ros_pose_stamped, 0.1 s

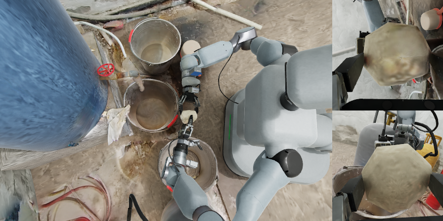R 320 22 481, -7 100 2, 92 6 38, 78. L 320 26 478, -14 -97 -18, 24 15 -96, 83. Camera 408 255 1516, 3 -24 -97, -99 -11 0
right_pose: {position: {x: 0.3198, y: 0.0224, z: 0.4810}, orientation: {x: -0.370, y: -0.596, z: -0.577, w: 0.419}}
right_gripper: {position: 0.0779}
left_pose: {position: {x: 0.3199, y: 0.0263, z: 0.4776}, orientation: {x: 0.140, y: 0.756, z: -0.639, w: 0.026}}
left_gripper: {position: 0.0831}

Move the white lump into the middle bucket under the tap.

right_pose: {position: {x: 0.3198, y: 0.0223, z: 0.4810}, orientation: {x: -0.369, y: -0.595, z: -0.578, w: 0.419}}
right_gripper: {position: 0.0370}
left_pose: {position: {x: 0.3188, y: 0.0255, z: 0.4764}, orientation: {x: 0.138, y: 0.756, z: -0.639, w: 0.023}}
left_gripper: {position: 0.0975}
